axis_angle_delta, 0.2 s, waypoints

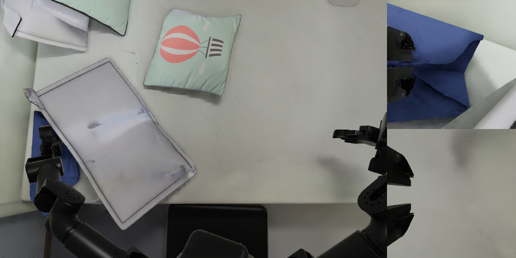R 453 -481 226, 9 35 -93, 22 90 36, 28. L 444 793 81, 42 47 -78, 23 -88 -41, 9. Camera 304 1 1337, 16 9 -98, 2 -100 -8

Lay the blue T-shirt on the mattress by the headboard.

right position: 0.0 0.0 0.0; gripper: 2.8
left position: 0.2 -0.3 -0.7; rotation: -0.31 -0.75 -0.58 1.1; gripper: 0.0
